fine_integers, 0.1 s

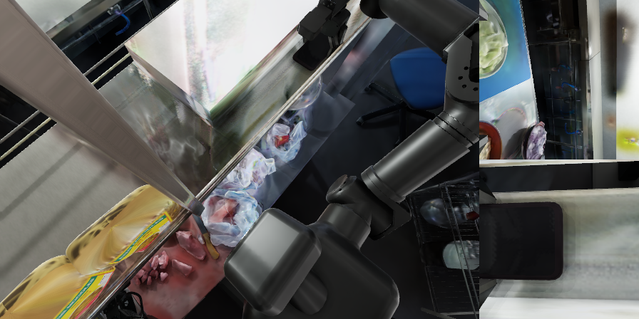R 330 -550 513, 0 0 -100, 100 -1 0, 75. L 462 334 217, 93 -25 -28, -26 -97 -1, 107. Camera 149 18 1108, 21 -24 -95, -76 -65 0
33010,-55012,51305,-22353,-22042,-10,7506,46219,33386,21702,23818,-3214,17794,10660

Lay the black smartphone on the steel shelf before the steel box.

32985,-55071,50675,-22343,-22053,-11,3394,46219,33386,21702,23818,-3214,17794,10660
